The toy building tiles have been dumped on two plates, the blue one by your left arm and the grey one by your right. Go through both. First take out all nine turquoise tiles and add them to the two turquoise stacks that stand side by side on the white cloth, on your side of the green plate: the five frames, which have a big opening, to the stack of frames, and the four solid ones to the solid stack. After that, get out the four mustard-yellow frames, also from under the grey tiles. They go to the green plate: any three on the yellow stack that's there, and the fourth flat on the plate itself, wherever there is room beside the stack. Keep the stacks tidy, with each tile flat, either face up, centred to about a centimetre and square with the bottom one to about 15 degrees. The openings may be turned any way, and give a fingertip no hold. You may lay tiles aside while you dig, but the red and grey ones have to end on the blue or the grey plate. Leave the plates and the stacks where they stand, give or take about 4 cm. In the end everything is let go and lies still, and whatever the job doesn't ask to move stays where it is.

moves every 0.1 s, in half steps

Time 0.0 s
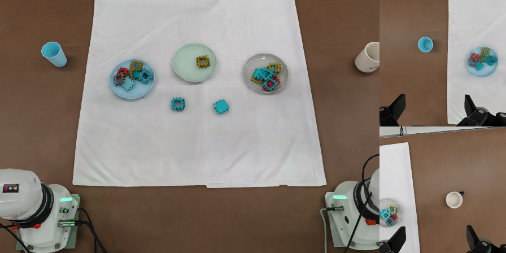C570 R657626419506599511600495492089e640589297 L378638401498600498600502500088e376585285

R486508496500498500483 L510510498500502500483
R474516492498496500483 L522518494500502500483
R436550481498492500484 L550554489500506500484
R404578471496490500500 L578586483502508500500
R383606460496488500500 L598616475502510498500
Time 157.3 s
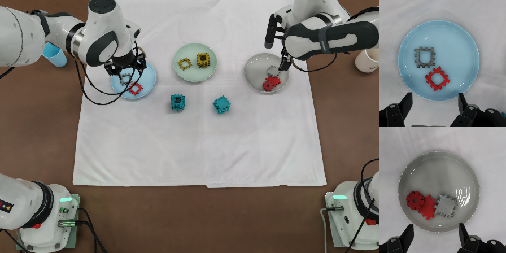C570 R583732402500600500524500597070e628597315 L440731388500600500597500523072e391594306

hold
hold
hold
hold
hold
L502500504
done
